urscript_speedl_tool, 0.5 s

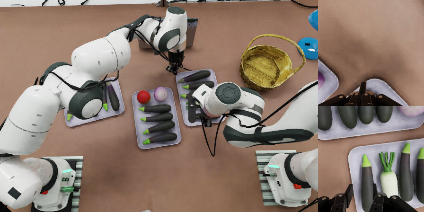R 197 919 275, -2 99 12, -1 -12 99, 39. L 79 971 514, 3 97 -24, 60 17 78, 0. Camera 1025, 0 95 32, 100 0 0

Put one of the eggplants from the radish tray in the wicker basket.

speedl(in_tool([0.001, 0.008, 0.081, 0.00, 0.02, -0.13]), a=5) # right
rq_move(142) # right
speedl(in_tool([0.003, 0.012, 0.037, 0.00, 0.00, 0.00]), a=5) # left
rq_move(255) # left
